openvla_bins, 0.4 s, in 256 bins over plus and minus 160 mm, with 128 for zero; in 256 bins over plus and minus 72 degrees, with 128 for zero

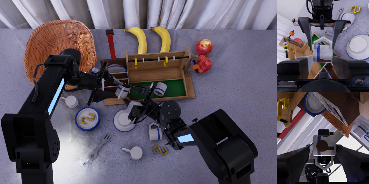R -39 2 741, -79 -52 31, -42 84 35, 54. L -77 -12 737, 85 22 48, -41 84 34, 44. Camera 804, 1 -40 -92

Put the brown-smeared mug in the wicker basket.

157 145 119 127 129 129 167 122 124 125 132 126 130 0
